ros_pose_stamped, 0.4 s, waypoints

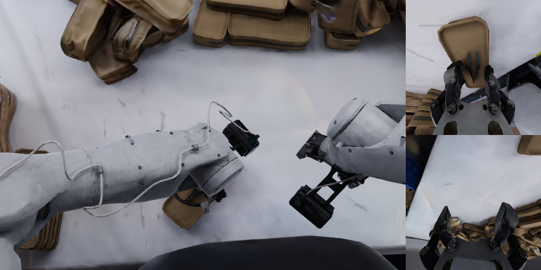R 334 -238 157, 1 -1 -100, 71 71 0, 105. L 334 -6 58, -1 0 -100, -82 -58 0, 47. Camera 183 13 1051, 25 -2 -97, -9 -100 0
right_pose: {position: {x: 0.3339, y: -0.2379, z: 0.1571}, orientation: {x: 0.382, y: 0.924, z: -0.004, w: 0.006}}
right_gripper: {position: 0.1055}
left_pose: {position: {x: 0.3340, y: -0.0061, z: 0.0580}, orientation: {x: 0.888, y: -0.459, z: -0.003, w: 0.001}}
left_gripper: {position: 0.0466}

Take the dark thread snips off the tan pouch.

right_pose: {position: {x: 0.3341, y: -0.2380, z: 0.1572}, orientation: {x: 0.383, y: 0.924, z: -0.004, w: 0.006}}
right_gripper: {position: 0.1057}
left_pose: {position: {x: 0.3342, y: -0.0059, z: 0.0576}, orientation: {x: 0.889, y: -0.459, z: -0.003, w: 0.001}}
left_gripper: {position: 0.0175}
